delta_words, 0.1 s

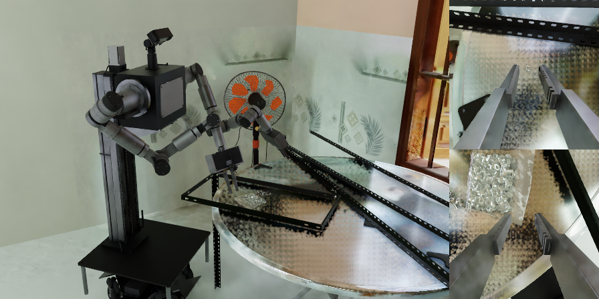R 38 796 1681, 28 92 -28, -75 2 -66, 29. L 300 759 1986, 53 81 24, 42 -1 -91, 24. Camera 845, 0 34 94, 100 0 0

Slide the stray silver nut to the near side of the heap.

R right 6 down 14 away 26 tipnear 1 cw 1 close 1 L right 1 down 2 away 1 tipaway 0 open 1
